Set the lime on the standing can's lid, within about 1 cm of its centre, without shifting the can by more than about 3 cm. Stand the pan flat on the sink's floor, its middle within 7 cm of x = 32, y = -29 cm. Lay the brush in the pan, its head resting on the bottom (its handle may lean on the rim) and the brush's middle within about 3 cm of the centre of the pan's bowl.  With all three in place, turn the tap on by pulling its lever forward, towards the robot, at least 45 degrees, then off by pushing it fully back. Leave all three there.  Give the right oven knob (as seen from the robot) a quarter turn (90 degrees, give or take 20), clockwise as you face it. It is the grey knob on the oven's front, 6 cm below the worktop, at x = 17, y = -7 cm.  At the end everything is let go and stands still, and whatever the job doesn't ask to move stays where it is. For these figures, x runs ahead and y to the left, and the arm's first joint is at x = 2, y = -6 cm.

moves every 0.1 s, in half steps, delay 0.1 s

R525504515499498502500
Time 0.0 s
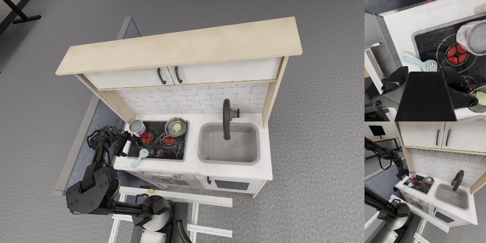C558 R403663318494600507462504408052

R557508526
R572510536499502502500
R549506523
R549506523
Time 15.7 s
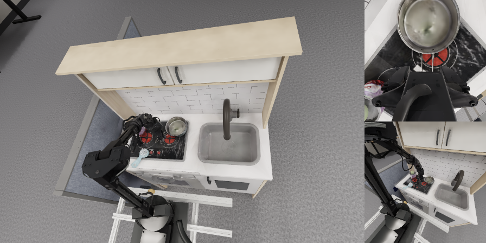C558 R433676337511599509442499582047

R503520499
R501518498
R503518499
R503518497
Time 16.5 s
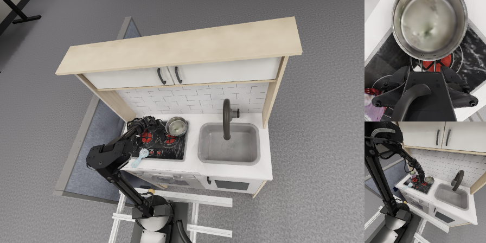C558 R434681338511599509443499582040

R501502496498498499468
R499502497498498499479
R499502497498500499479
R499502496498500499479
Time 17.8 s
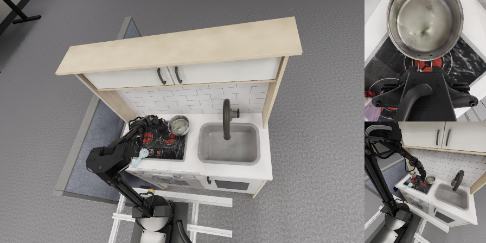C558 R440678336512599507445501583022

R564484486502514501490
R568488486504512501490
R572490482502514501490
R570496482502514501490
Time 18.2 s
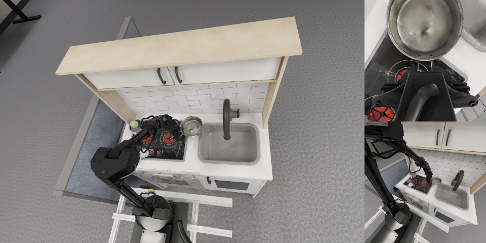C558 R454677332513599505452502587022

R569500484504512501490
R568504481504514501490
R567508479504514501490
R565512476504512501490
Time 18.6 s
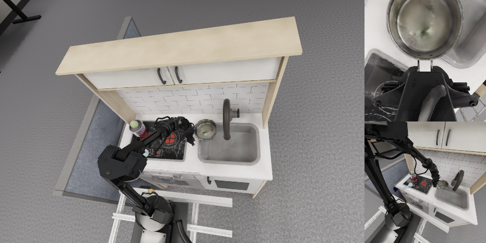C558 R467677328513599505458501591022

R566516474502510501490
R564520473502510501490
R565524478503512499490
R562522481503512499490
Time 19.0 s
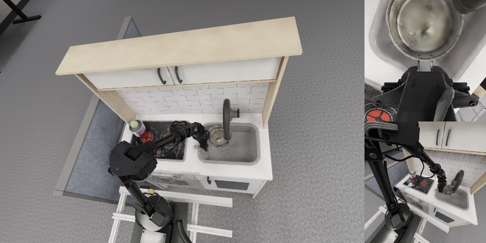C558 R480682322513599503464502593022

R544534502503514499490
R528540524505516498490
R516534527503512499490
R507526522503506499490
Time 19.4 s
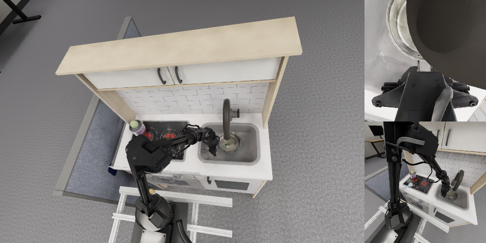C558 R487691321512599500475502597022

R505522521505504498490
R504520520
R502516518503502499490
R502510518
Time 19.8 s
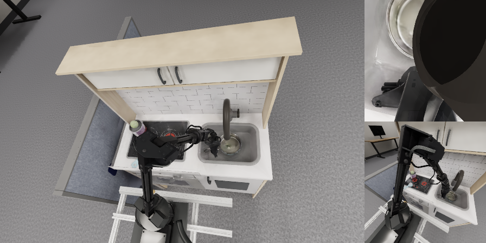C558 R488696322512599501478502597022

R501502515
R499502515
R500508513
R500510513
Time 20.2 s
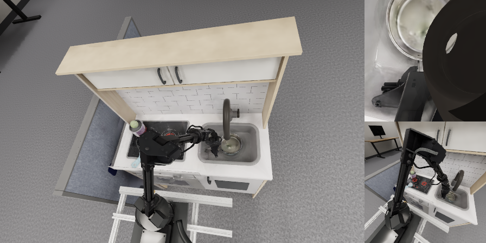C558 R488697323513599501478502598022

R498512512
R497508509
R497504509503500499515
R495504507500500500515
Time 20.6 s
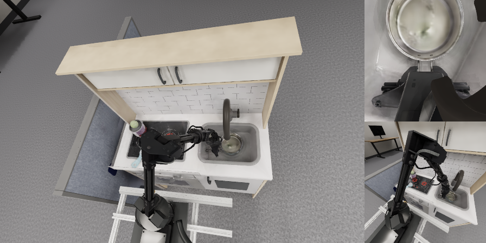C558 R489698324514599502479501598023

R495504507500500500512
R499498508
R499496508
R500496506
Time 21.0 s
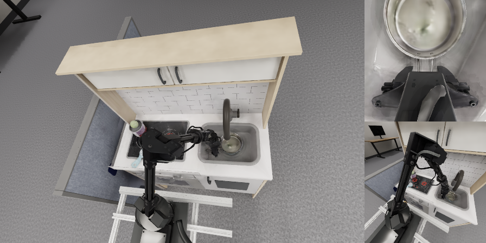C558 R488700324513599501478501598036

R501498504
R502498505
R501498504
hold
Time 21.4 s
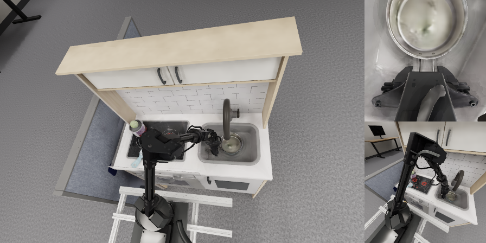C558 R488700324513599502478501598036

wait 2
R497476497503500499500
R492452493506500496500
R489432488517500489500
R483428477520500484500
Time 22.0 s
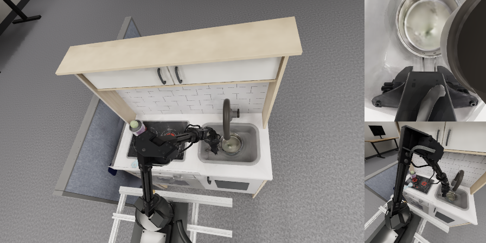C558 R488693325517598507478497598036

R479424474511492498500
R478422471500482513500
R461442478492484516506
R445466483490486518506
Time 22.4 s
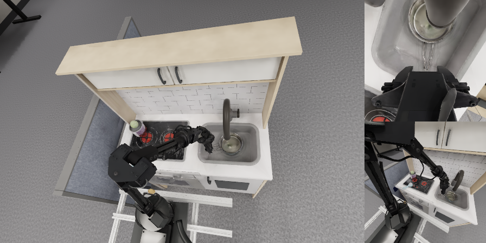C558 R482677321514598514469491595039

R448484486490486516500
R442490495492488510500
R432494495493490508500
R421496496493488508500
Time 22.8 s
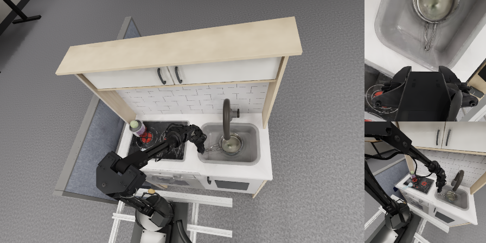C558 R473674320507599509462494592042

R444498496496492505500
R445498494495492507500
R432496494492492510500
R421494496492488510500
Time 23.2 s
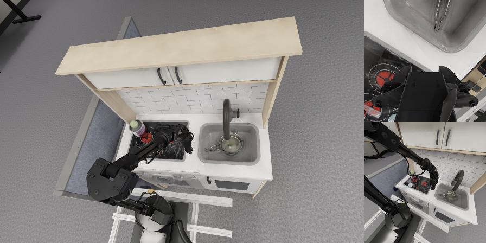C558 R461673320502600507457495590042

R444496496495492507500
R447498494494492506506
R435496492490492509506
R422494494492488510500
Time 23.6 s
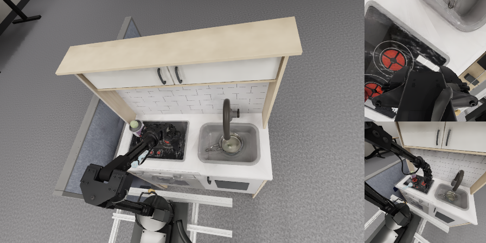C558 R448672320497600503451496587045

R447496494495492507500
R447496494494490506500
R436496495493492508500
R423494497493488508500
